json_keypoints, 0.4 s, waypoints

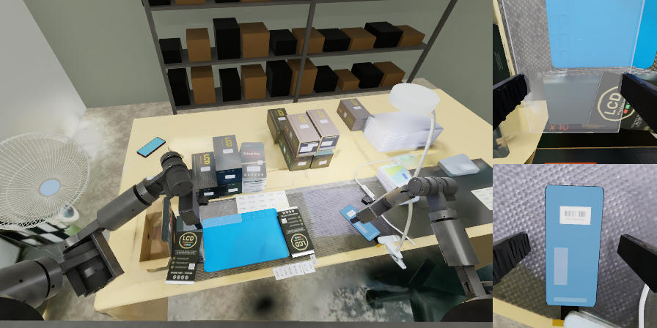R 556 -474 43, 23 15 -96, 53 -85 0, 88. L 507 171 124, 2 -11 -99, -98 -18 0, 89. Base. Camera 62 -4 891, 68 0 -74, 0 -100 0
{"right": {"points": [528.3, -492.0, 158.2, 527.6, -428.7, 42.9, 585.2, -519.8, 42.9]}, "left": {"points": [505.3, 183.4, 243.0, 453.7, 161.1, 123.8, 561.0, 180.2, 123.6]}, "base": [0.0, 0.0, 0.000]}

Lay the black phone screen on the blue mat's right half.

{"right": {"points": [525.4, -493.4, 146.8, 526.2, -431.1, 31.5, 581.7, -521.1, 31.7]}, "left": {"points": [504.7, 183.3, 243.2, 458.0, 161.8, 124.0, 555.6, 179.2, 123.8]}, "base": [0.0, -0.2, 0.000]}
